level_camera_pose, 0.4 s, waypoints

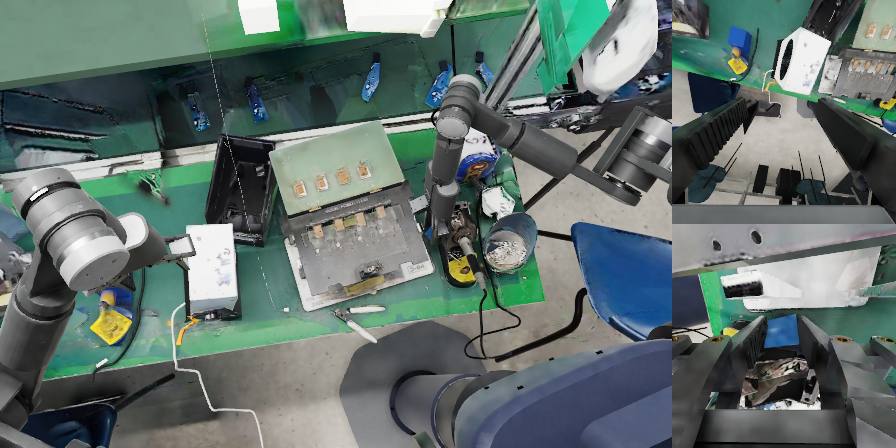R 207 1175 302, 4 95 -30, -23 30 93, 35. L -260 823 145, 1 100 -4, 93 1 38, 74. Camera 1226, 0 97 26, 100 0 0
R552794326504595470477530593035 L435706286501600496593501538074

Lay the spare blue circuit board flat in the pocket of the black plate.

R551776329504595470476530592030
